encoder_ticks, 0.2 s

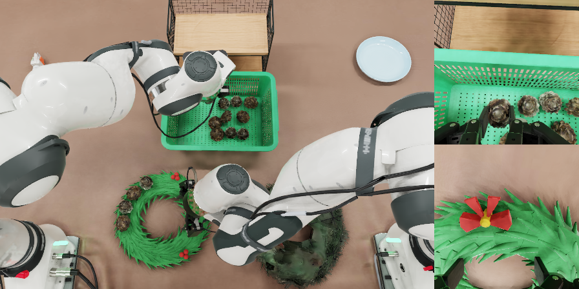R joints 68 34 14 -123 17 180 141, 92 125 32, -7 41 -91, -98 -18 -1, 89. L joints -69 30 19 -115 13 155 -65, 450 47 81, 32 -2 -95, 2 -100 3, 30. Camera -83 5 1051, 36 1 -93, -1 -100 -2
2823,2431,2202,647,2245,4097,3653,89,1268,2387,2266,738,2193,3814,1306,30

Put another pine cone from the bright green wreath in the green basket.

2829,2452,2195,657,2240,4095,3651,89,1278,2449,2261,762,2189,3853,1306,0
